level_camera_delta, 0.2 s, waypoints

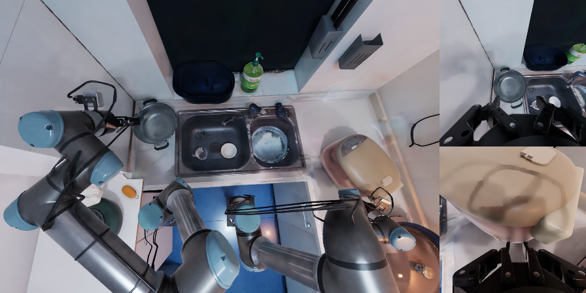R 743 926 -28, 22 86 46, 90 1 -45, 34. L -358 574 268, 0 88 48, 100 0 -1, 88. Camera 990, 0 96 27, 100 0 0

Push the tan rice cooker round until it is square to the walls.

R525491517499490501501
